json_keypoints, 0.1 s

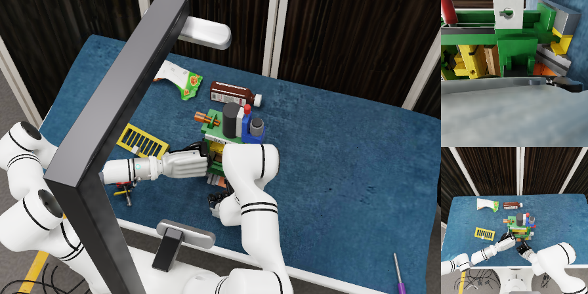R 396 -35 65, 97 24 -4, -4 0 -100, 32, tips -14 76 140, -26 124 139, -27 81 80, -45 84 77, -63 89 72. L 416 53 152, 86 -2 -51, -3 -100 0, 15, tips 11 84 137, 24 117 136, 30 85 81, 49 88 78, 67 93 74. Camera -295 -242 1502, 47 16 -87, 31 -95 0
{"right": {"points": [279.4, -63.4, 69.7, 396.8, -34.6, 90.7, 394.8, -34.8, 39.0], "thumb": [-14.1, 76.5, 139.6], "index": [-26.0, 124.4, 139.4], "middle": [-27.2, 80.6, 80.3], "ring": [-45.2, 84.1, 76.9], "little": [-63.2, 88.6, 71.8]}, "left": {"points": [312.3, 55.6, 212.7, 415.1, 35.5, 151.8, 416.0, 70.1, 151.7], "thumb": [10.9, 83.9, 137.0], "index": [24.2, 117.0, 135.6], "middle": [30.4, 85.3, 81.1], "ring": [48.8, 88.4, 78.5], "little": [66.5, 93.2, 74.0]}}

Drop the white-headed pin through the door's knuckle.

{"right": {"points": [279.4, -63.4, 69.6, 396.4, -34.6, 79.4, 395.2, -34.8, 50.2], "thumb": [-14.1, 76.2, 139.7], "index": [-26.0, 124.1, 139.3], "little": [-63.2, 88.6, 71.7]}, "left": {"points": [312.4, 55.8, 212.5, 415.4, 43.1, 151.4, 415.9, 63.1, 151.3], "thumb": [10.8, 83.7, 137.1], "index": [24.2, 116.4, 135.3], "ring": [48.8, 88.4, 78.4]}}
